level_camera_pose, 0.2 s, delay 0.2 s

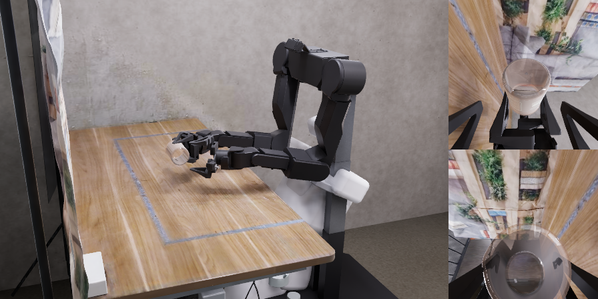R -181 652 1765, -65 0 -76, 2 100 -2, 67. L -116 656 1729, -99 1 17, -1 -100 2, 99. Camera 791, 0 34 94, 100 0 0
R455663691435500424502600498067 L471664682401501517499400502099

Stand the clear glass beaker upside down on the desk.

R455663693435500424500600499027 L464663682401500517500400500099
